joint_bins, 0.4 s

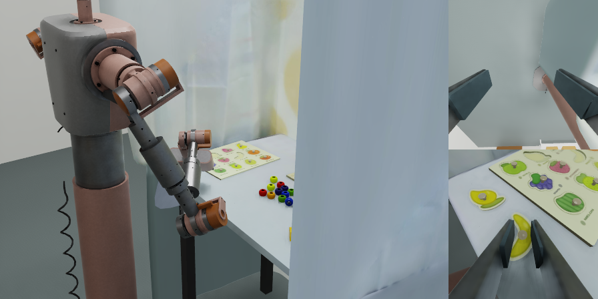R joints 114 -76 -138 -109 25 68 6, 338 -17 21, 45 55 -71, 77 -64 -1, 20. L joints -114 -86 102 -109 -12 133 -20, 446 414 90, -3 0 -100, 3 -100 0, 78. Camera -524 -1581 860, 49 78 -39, 85 -53 0

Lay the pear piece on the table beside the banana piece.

130 127 130 125 129 134 129 91 128 128 128 128 128 128 128 255
